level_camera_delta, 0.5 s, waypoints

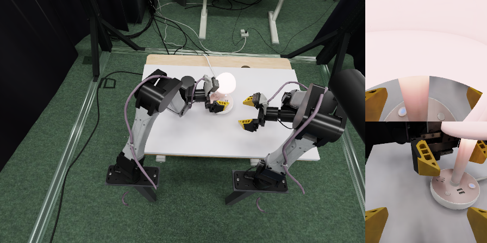R 258 738 445, -88 37 29, 32 1 95, 94. L 186 734 533, 100 2 7, 7 -3 -100, 93. Camera 824, 0 88 48, 100 0 0

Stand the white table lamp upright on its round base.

R500500500500500500501 L474493497501500499501
